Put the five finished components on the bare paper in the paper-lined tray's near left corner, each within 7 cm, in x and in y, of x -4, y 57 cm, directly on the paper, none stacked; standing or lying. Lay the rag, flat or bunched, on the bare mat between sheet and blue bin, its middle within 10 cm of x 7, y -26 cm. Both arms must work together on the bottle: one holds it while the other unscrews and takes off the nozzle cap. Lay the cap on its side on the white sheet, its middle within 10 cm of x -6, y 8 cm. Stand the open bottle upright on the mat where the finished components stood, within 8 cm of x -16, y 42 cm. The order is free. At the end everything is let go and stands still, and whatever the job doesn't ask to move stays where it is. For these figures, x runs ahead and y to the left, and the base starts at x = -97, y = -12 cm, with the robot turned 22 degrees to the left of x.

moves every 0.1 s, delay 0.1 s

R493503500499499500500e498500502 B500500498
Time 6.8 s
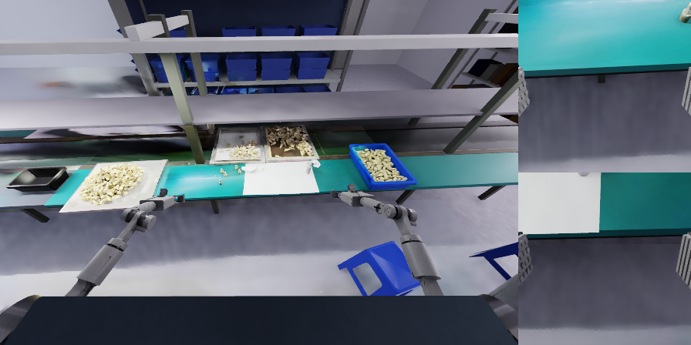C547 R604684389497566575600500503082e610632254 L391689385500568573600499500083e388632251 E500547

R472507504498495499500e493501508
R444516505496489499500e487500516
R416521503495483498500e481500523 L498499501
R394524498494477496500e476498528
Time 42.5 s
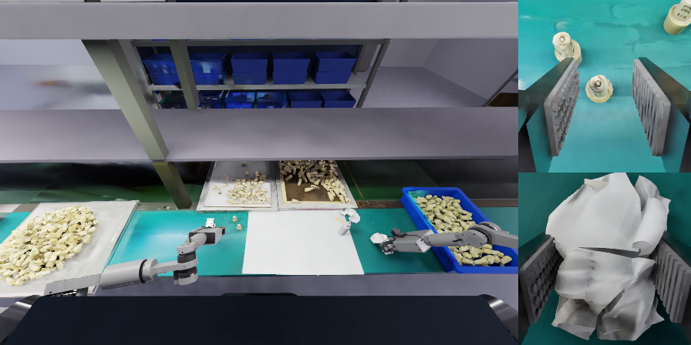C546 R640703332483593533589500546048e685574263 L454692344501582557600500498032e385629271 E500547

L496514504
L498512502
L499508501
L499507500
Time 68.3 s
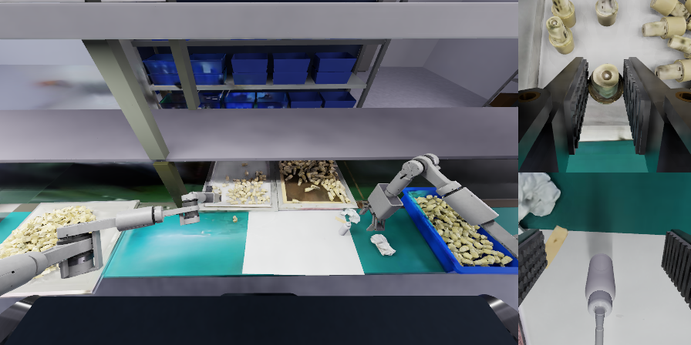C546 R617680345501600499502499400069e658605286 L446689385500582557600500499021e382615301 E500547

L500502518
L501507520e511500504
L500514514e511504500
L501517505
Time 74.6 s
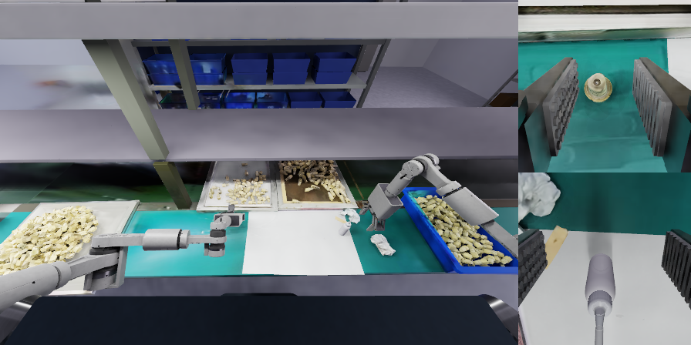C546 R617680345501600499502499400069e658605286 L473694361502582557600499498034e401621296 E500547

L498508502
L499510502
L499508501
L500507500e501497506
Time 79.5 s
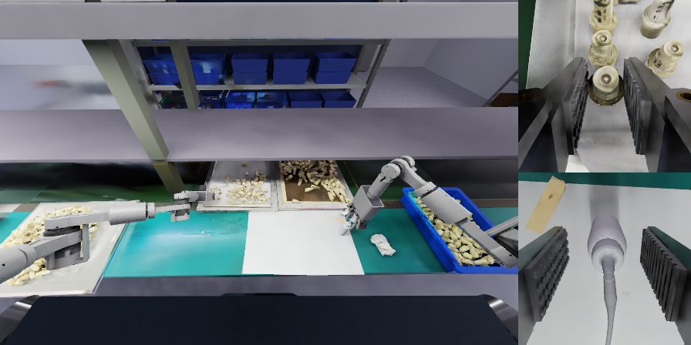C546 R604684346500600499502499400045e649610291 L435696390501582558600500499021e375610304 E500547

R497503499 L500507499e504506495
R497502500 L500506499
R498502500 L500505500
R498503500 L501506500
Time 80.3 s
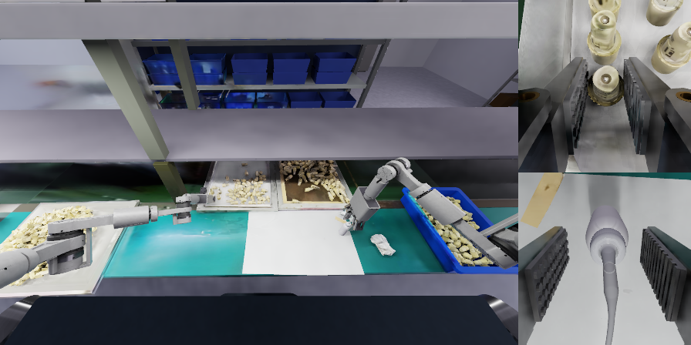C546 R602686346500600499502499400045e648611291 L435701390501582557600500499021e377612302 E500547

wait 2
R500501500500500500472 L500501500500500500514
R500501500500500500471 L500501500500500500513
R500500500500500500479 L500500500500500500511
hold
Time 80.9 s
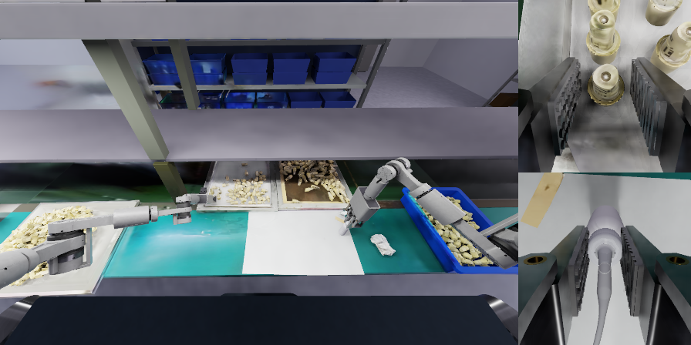C546 R602686346500600499502499400019e647611291 L435701390501582557600500499031e377612302 E500547

hold
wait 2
R498491499 L500486500
R497481497 L501471500
R489483498501499500500 L503473500
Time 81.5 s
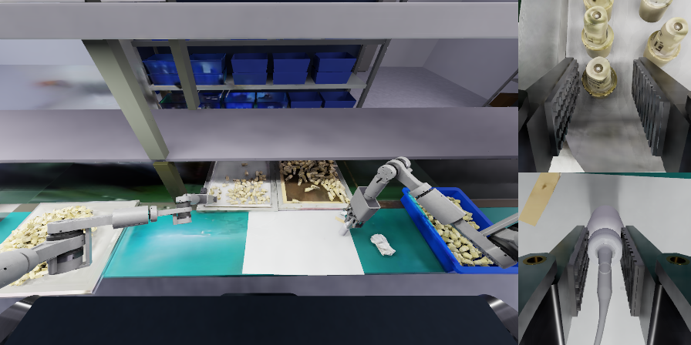C546 R601684345501600499502499400020e647611292 L437698388501582557600499498032e376612302 E500547

R482489499501498500500 L502480500
R475495499500497500500 L506487495501501500500
R472499499500497500500 L510491493502502499500
R471500499500497501500 L515495488503504499500
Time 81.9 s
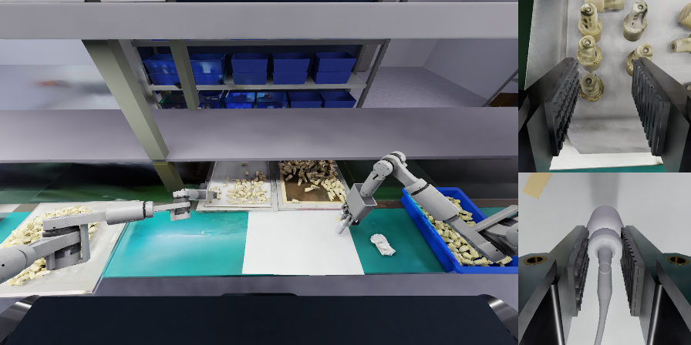C546 R593679345501600500504500400020e644611295 L439689388503581558600499497032e374610303 E500547

R471500499500497501500 L519499484504505499500
R472500499500497500500 L524501480504506498500e502514482
R471500499500497500500 L526502478505507498500e503515479
R482500500 L517503484503504498500
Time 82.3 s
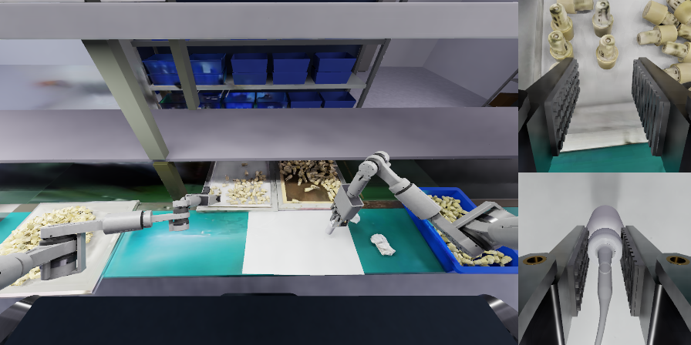C546 R580680344501600500509500400020e635613299 L448688381509576564599498488032e374614298 E500547

R482500499500498500500 L516502484502504499500
R477500499500498500500 L524500481504506498500
R483500499e491499507 L517501486503505498500
R482500499500498500500e491499508 L516503484503505499500
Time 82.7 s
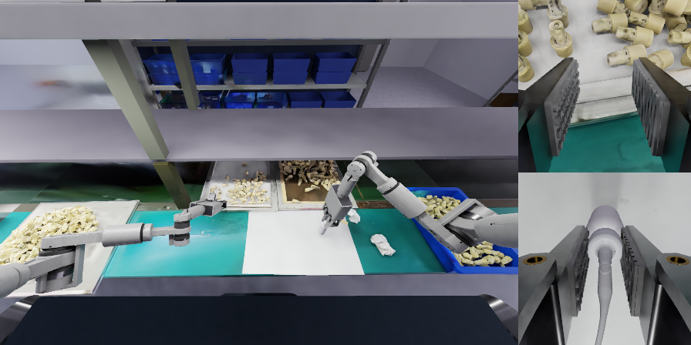C546 R572680343500600499512499401020e628614302 L456688374516573566598495481032e375617293 E500547

R477500500500497500500 L523501481505506499500
R482499500 L516502485502504499500
R483500499500498500500 L517502485502504499500
R477501499 L524501481505506498500e506511481
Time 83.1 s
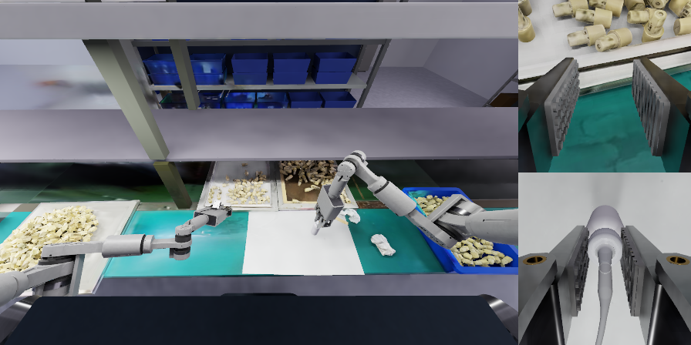C546 R566680343501600499514499401020e624614304 L462688369521570569597496475032e376620289 E500547

R483500499 L516500488503504498500e504508485
R482500499500498501500 L516503484502504499500
R477500499500497500500 L525501480505507498500
R483500499 L517500487503505499500
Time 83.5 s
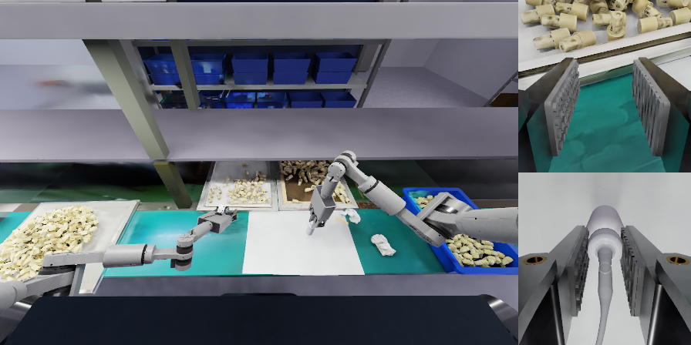C546 R557680343501600499517499401020e617615306 L473687363530563572594495465032e378623283 E500547

R482500499500498500500 L516502484502504499500
R477501499500497500500 L524500481505506498500
R483500499 L517501487503504499500
R482499499 L516502485503504499500
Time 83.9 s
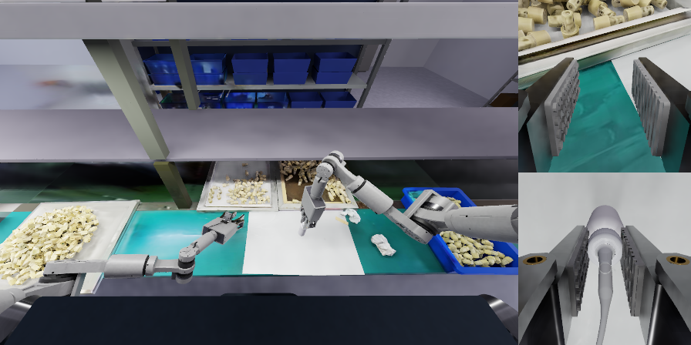C546 R550680342501600499520499402020e610615308 L479688356535560572591495459032e380625280 E500547

R477500499500498500500 L524500481505506498500
R483500499 L517500487503505499500
R483500499500498500500 L517501486503505499500e506505487
R477501499500498500500 L524500481505506498500e509507484
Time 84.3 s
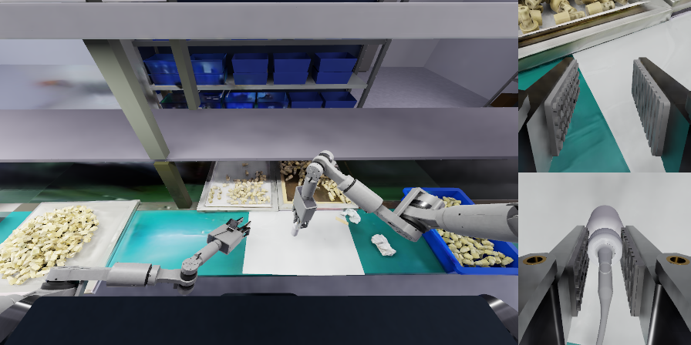C546 R543680342501600499522499402020e604614309 L487687351541555572588496453032e383626277 E500547

R483500499 L515502486502503499500
R482499499500498501500 L517501485503504499500
R477500499500497500500 L524500481505507498500
R484500500 L516501487503505499500
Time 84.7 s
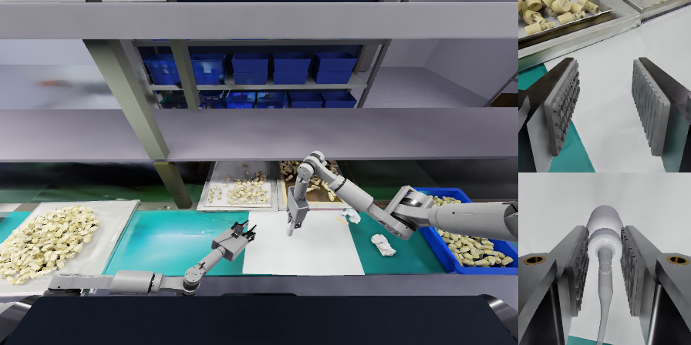C546 R534680342501600499525499403020e597613310 L497687343549549572583497445032e386628273 E500547

R484500499 L514501488503504499500
R483501499500498500500 L518500486503504498500
R482500499 L518501485503504499500
R489499500 L510500492502503500500
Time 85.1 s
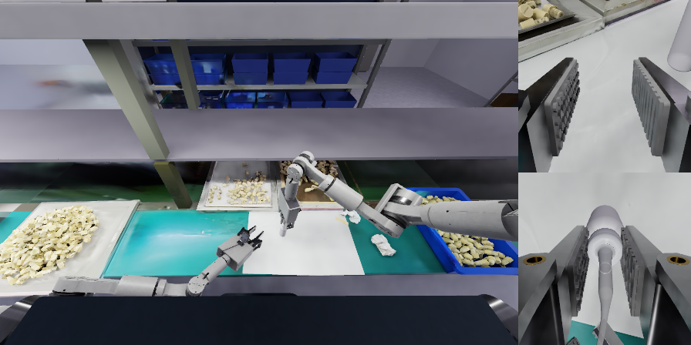C546 R528680341501600499527499404020e592612311 L503687339554545571580498441032e388629272 E500547

R492500500 L508501493501502500500
R491500500500499500500e497495506 L509500493502502499500
R491500499e497494507 L509500493502502499500
R494500500 L507501495501502499500
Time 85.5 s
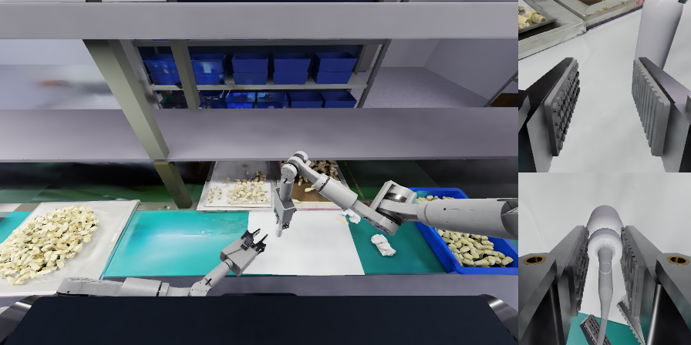C546 R523680341501600499528499404020e588611312 L507687335556543571578500438032e390629271 E500547

R495500500501499500500 L506500495501502499500
R495500500 L504500496
R495500500 L504501497
R495500500e499494507 L505501497501501500500e503499507
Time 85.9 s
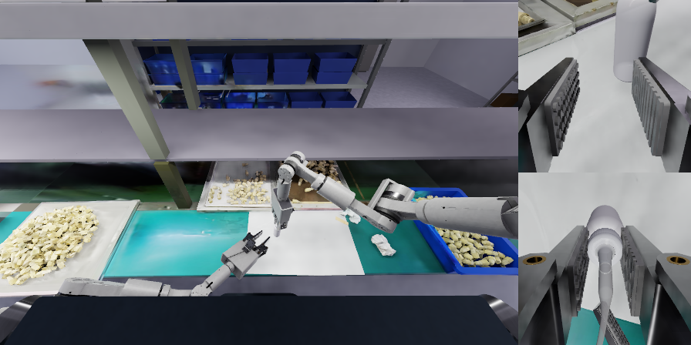C546 R522680341501600500529500404020e587610313 L509688333558542570577499436032e391629271 E500547

R496500500e500493508 L505500496e502499508
R498500501 L504499498501502500500
hold
hold
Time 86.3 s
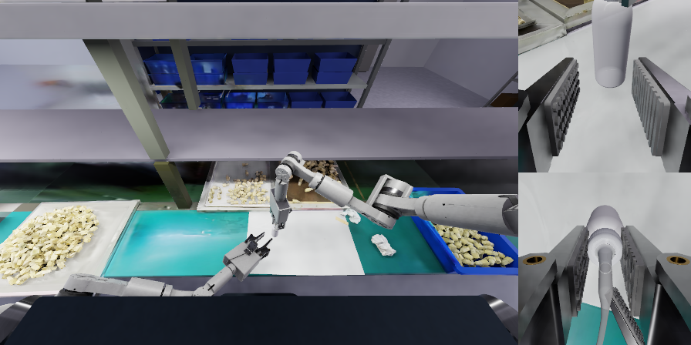C546 R520680341501600500529500404020e587608314 L511687332560541569576499435032e392629273 E500547

hold
hold
L505504504500500500518
L510507509500500500518
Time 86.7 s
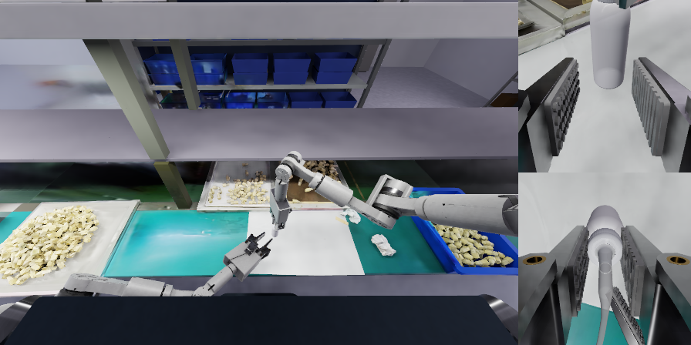C546 R520680341501600500529500404020e587608314 L511688332560541569576500435034e393629274 E500547

L510507512500500500514
L512505510
L511506510
L510505510
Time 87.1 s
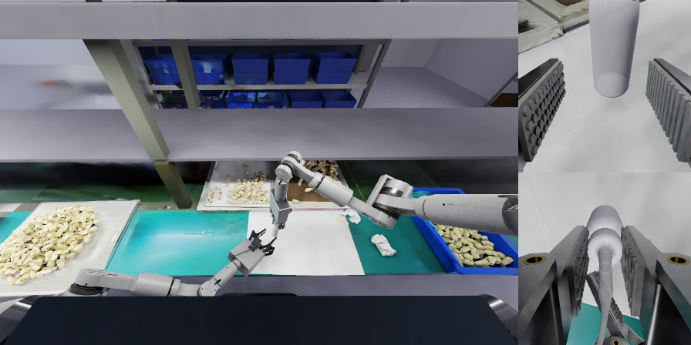C546 R520680341501600500529500404020e587608314 L515691336559541569576500435049e398629276 E500547

L506503507
L505503505
L505504506
L505503506e508497511
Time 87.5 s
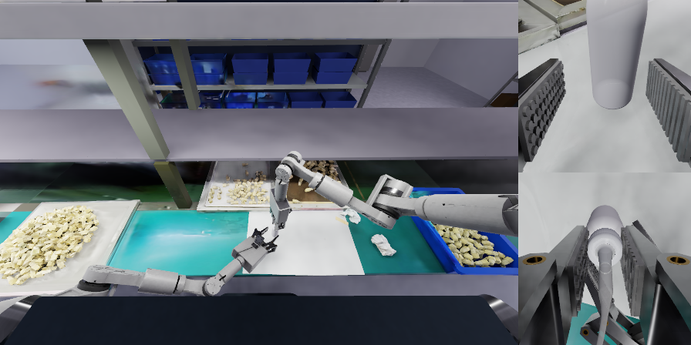C546 R520680341501600500529500404020e587608314 L518693340559541569576499435049e402629279 E500547

L504502505e507497511
L504501504
L503502504
L504502504
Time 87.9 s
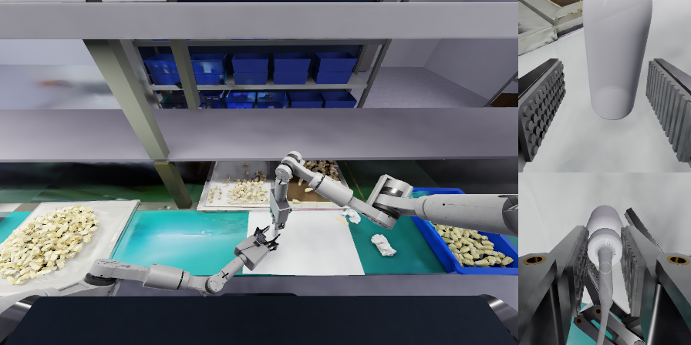C546 R520680341501600500529500404020e587608314 L519694341560541569576500435049e404628281 E500547

L504502503
L502501502
hold
Le502498505
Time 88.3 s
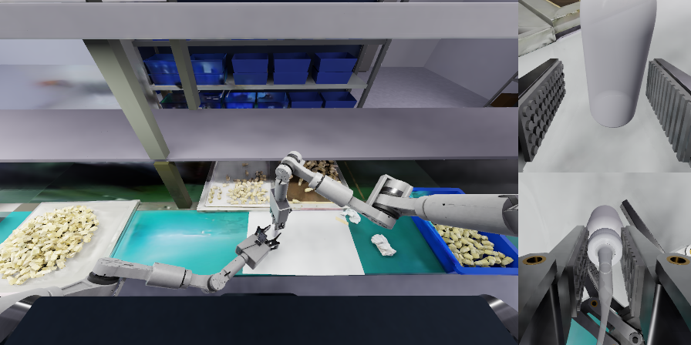C546 R520680341501600500529500404020e587608314 L520694342560541569576500435049e405628282 E500547

Le502498505
hold
hold
hold
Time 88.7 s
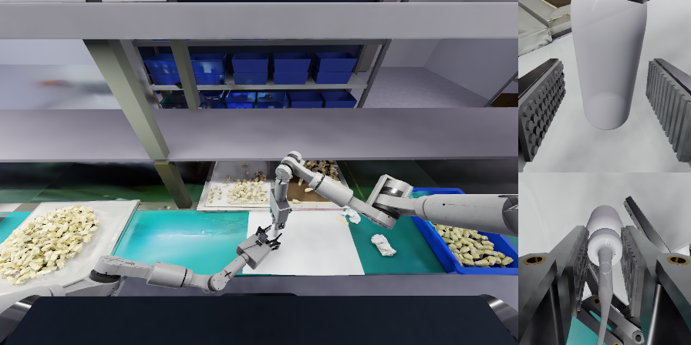C546 R520680341501600500529500404020e587608314 L521694342560541569575499434049e406627283 E500547

hold
L500501500500500500495
L500501499500500500495
L501500500500500500495
L500501500500500500490
L500501500500500500490
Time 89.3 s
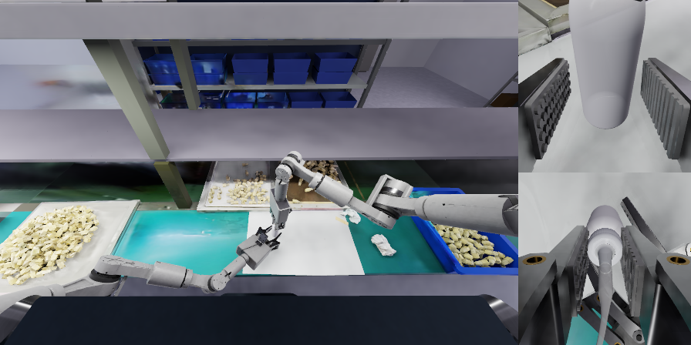C546 R520680341501600500529500404020e587608314 L521694342560541569576499434042e406627283 E500547

L500500499500500500490
L500500500500500500490
L500501500500500500495
R500500500500476500500 L500500500500500500492
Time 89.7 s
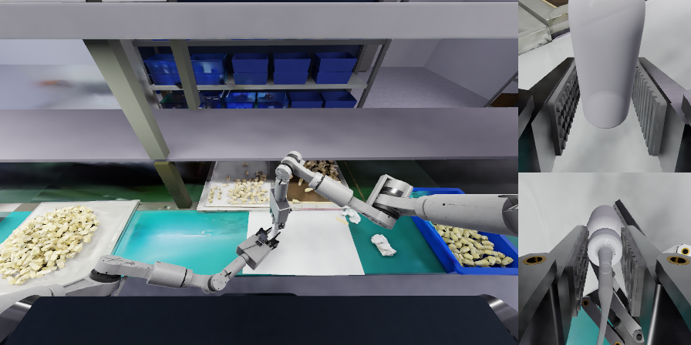C546 R520680341501600500529500404020e587608315 L521694342560541569576499434030e406627283 E500547

R500500500500452500500 L500500500500500500495
R501500501500447500500 L500500500500500500495
R501500502500448500500 L500501500500500500505
R501499502500462499500
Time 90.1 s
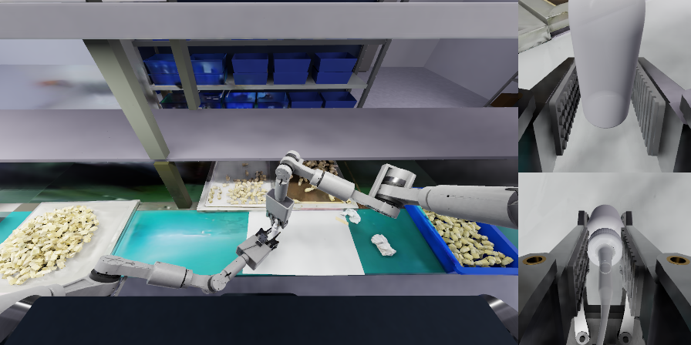C546 R520680341500600499588500452020e589602320 L521694342560541569576499434029e406627283 E500547

R501498501501477499500 Le502498507
R500498501500466500500 Le502497508
R501500501500451500500
R501499502501448500500
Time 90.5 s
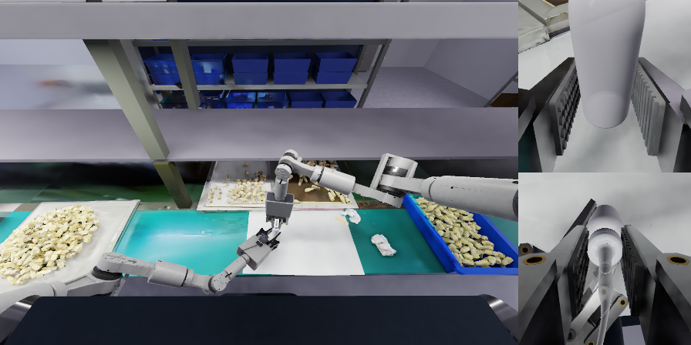C546 R520680341501600499600499496020e590597324 L521694342560541569576499435029e407627284 E500547

R501500501500447500500
R501495501500467500500
R501491502500488500500
R500491501500494500500
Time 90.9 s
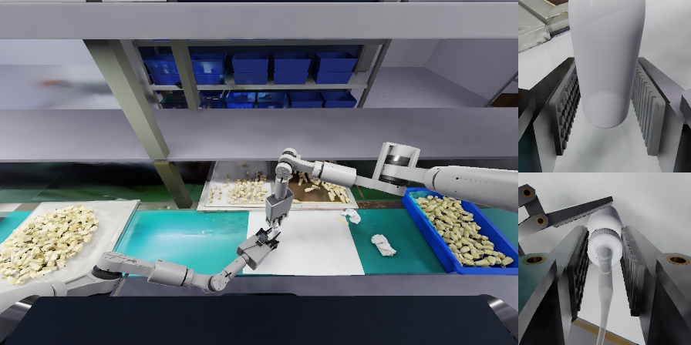C546 R520678341500600499585500553020e591592329 L521694342560541569576499435029e406626285 E500547

R500496501501497500500
R500497501501497500500 Le502498506
R500496500500496500500 Le503497507
R500495500500496500500
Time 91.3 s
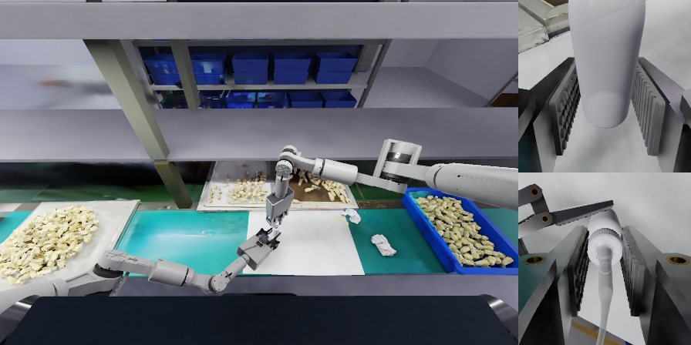C546 R520676341500600499582500558020e592590330 L522694341560541569575499434029e407626286 E500547

R500495500500496500500
R500495500500496500500
R500496500500497500500
hold
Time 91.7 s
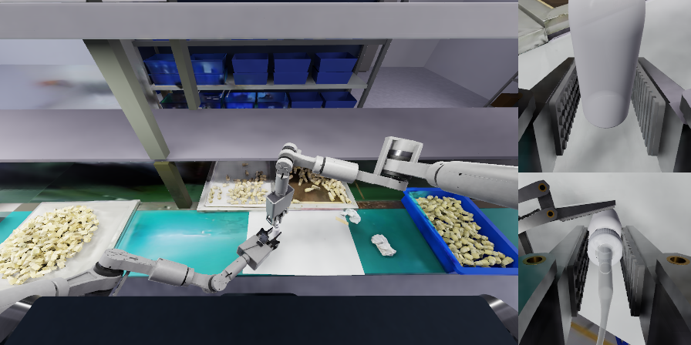C546 R520674341500600499578500562020e592589330 L522694341560541568575499434029e407626286 E500547

hold
hold
hold
R509505503506500505500 L485500504500497500500
R518509506512501510500 L470500507500494500500
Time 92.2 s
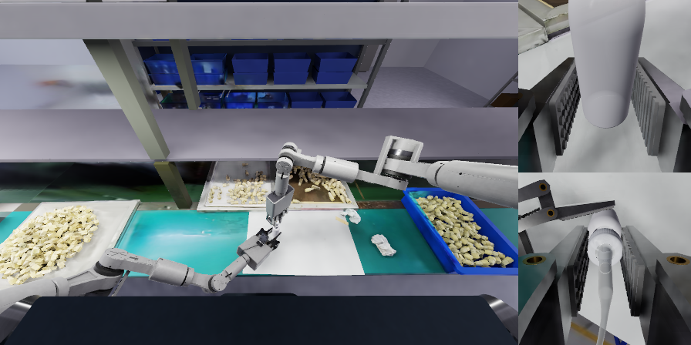C546 R520673342498600502578500563020e594589330 L521693342560541569576499435029e406626286 E500547

R517508503508501506500 L478501505500495500500
R516509503509501506500 L478503504500495500500
R517511505513501510500 L470502506500494500500
R516509501508501506500 L478501504500496501500
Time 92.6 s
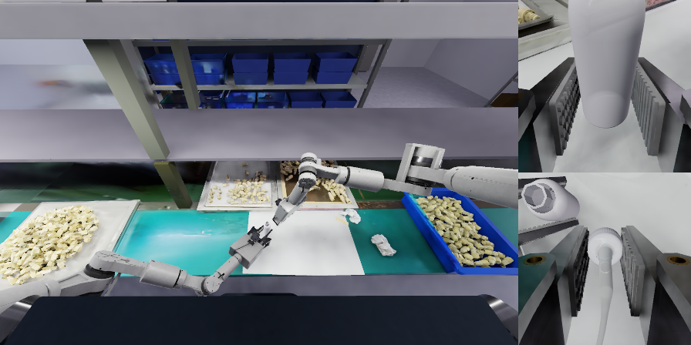C546 R526676344486597518579500562020e610593327 L510694344554540574581499441029e401626285 E500547

R514511501508501506500 L477502505500496501500
R513514504513501510500 L470501506500494500500
R513512499508501506500 L478501504500496500500
R511512500508501506500 L477503505500495500500
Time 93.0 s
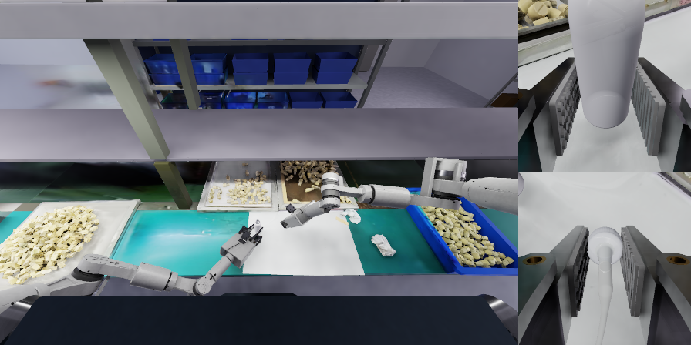C546 R533682346476592533580499560020e625598320 L500694346549541577585500447029e395626283 E500547

R507512503513501510500 L469501507500493500500
R509512497508500506500 L478501504500496500500
R508513498508500506500 L477503504500496500500
R506514503513501509500 L470502507500494500500
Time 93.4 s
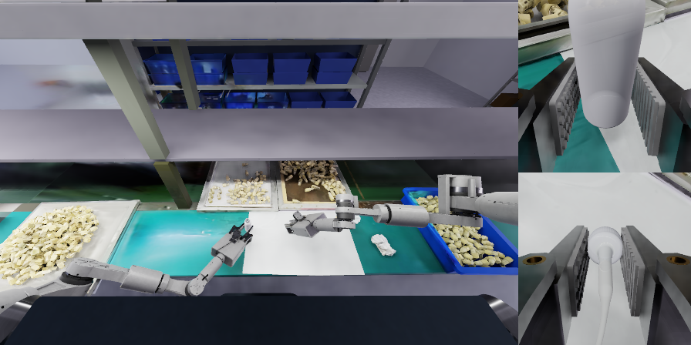C546 R533684349464579549580499560020e635604308 L489694349542540581589499454029e389626281 E500547

R507513498507501506500 L479501504500496500500
R507514497508501506500 L479501504500496500500
R505514503513501509500 L473501506500494500500
R505513498507501506500 L481502504500496501500
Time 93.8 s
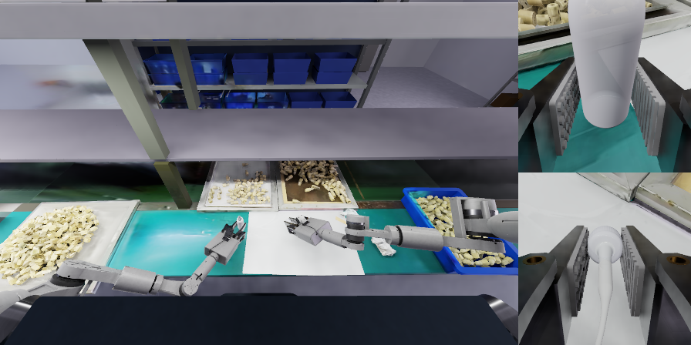C546 R536689349457568560581499559020e641611296 L480694351537540584592499460029e385626280 E500547

R506514497508501506500 L488504502499498500500
R504515502514501510500 L488505503500498500500
R509521498511501508500 L490507503
R507520496507501505500 L494508501
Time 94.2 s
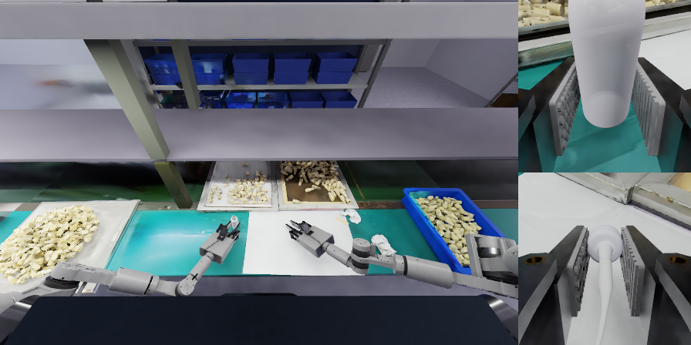C546 R539697348449551570581500559020e641620271 L473696353533540585593499464029e383626279 E500547

R505514499506501504500e479518446 L497507500
R502511498502501502500 L499506500
R503511498 L499505500
R500507499 L500504500
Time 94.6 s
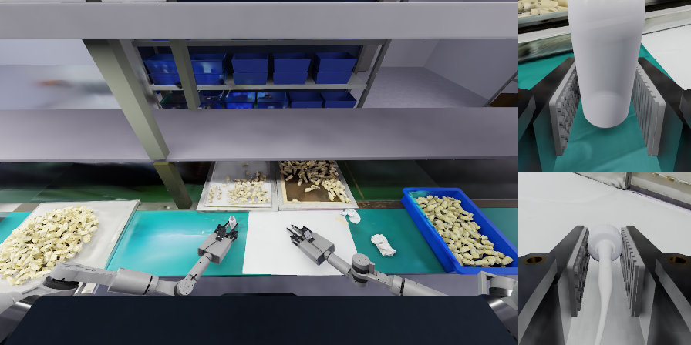C546 R539701348448545573581499558020e636626256 L471699353533540586593500464029e383626278 E500547

R500506500 L500504500
R500506500 L500504500
R501506500 L500503500
R500506500 L500503500
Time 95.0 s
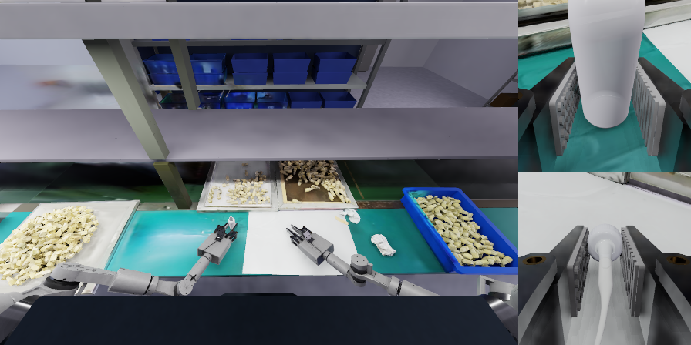C546 R539702349448544573581499558020e634626254 L470700354532540586594500465029e383626278 E500547

R500504500 L500502500
Le500502495
Le500502495
hold
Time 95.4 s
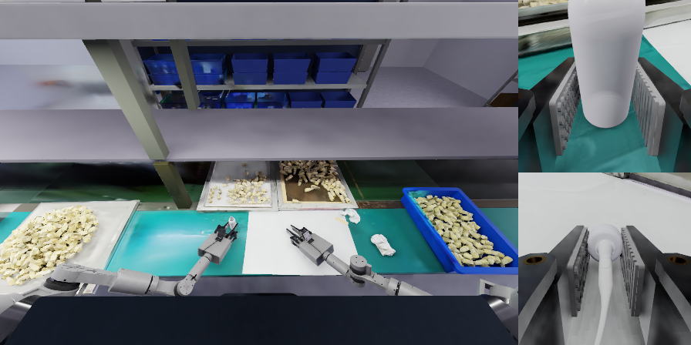C546 R539703349448545573581499558020e633627253 L471700354533540586593500464029e383626278 E500547

hold
hold
R500500500500500500524 L500501500500500500524
R500500500500500500524 L500501500500500500524
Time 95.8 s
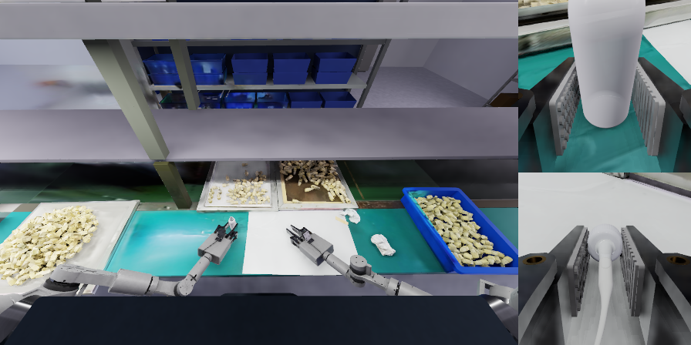C546 R539703349448545573581500558022e633627253 L471700354533540586593500464031e383626277 E500547

R500500500500500500519 L500500500500500500520
R500500500500500500505 L500500500500500500505
hold
hold
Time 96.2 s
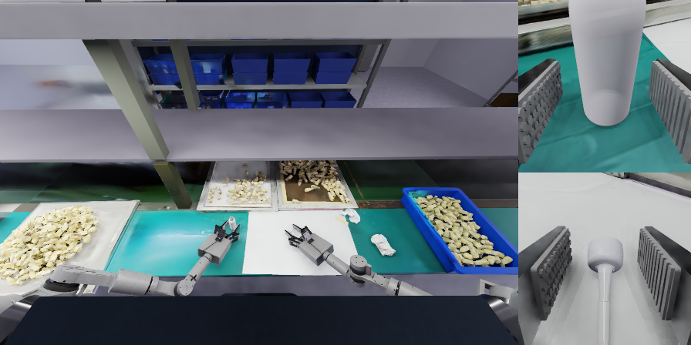C546 R539703349448545573581500558042e634627254 L471701354533540586593500464052e383626277 E500547

hold
R500489500 L495491487
R500477500 L490482474
R499471500 L488481469
R500472500 L486481470
R499484500 L492489482
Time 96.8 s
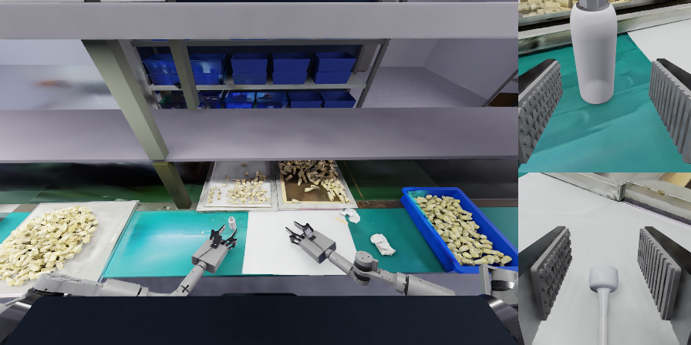C546 R539693349449545573582500558042e640623260 L468692341533540585593500464052e377626271 E500547

R499496501 L497499495
hold
hold
hold
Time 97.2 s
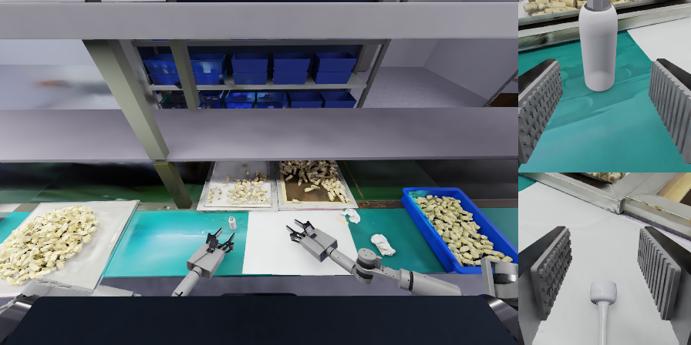C546 R539692349448545573581500558042e643622263 L467692339533541585593499464052e374626269 E500547

hold
hold
hold
hold
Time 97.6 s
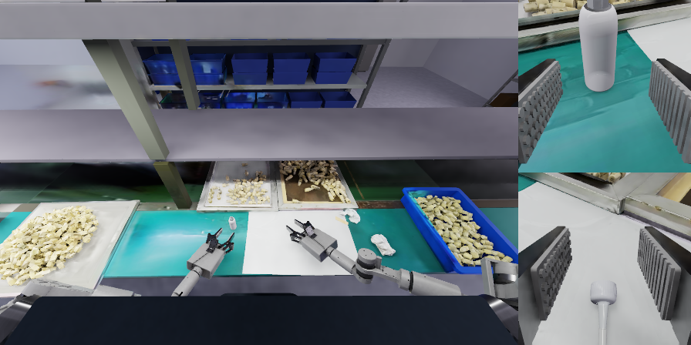C546 R539692349448545573581500558042e643622263 L467692339533541585593499464052e374626269 E500547

hold
hold
hold
hold
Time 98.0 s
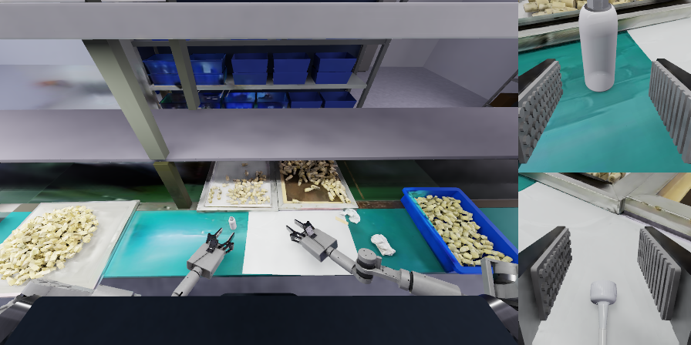C546 R539692349448545573581500558042e643622263 L467692339533541585593499464052e374626269 E500547

hold
hold
hold
